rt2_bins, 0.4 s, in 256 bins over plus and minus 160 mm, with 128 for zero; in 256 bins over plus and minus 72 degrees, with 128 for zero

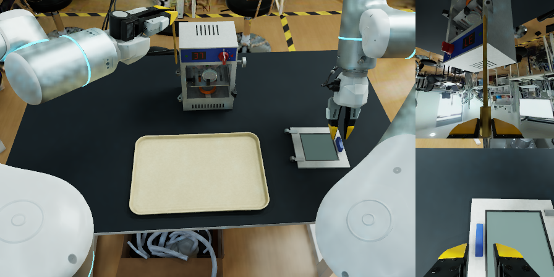R 720 -400 40, -51 -1 -86, 0 100 -1, 29. L 847 86 377, 75 -62 -24, 64 77 -1, 13. Camera 76 26 857, 62 -3 -79, -4 -100 1

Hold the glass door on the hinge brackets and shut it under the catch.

0 125 128 123 128 128 128 205 128 128 128 128 128 128 255
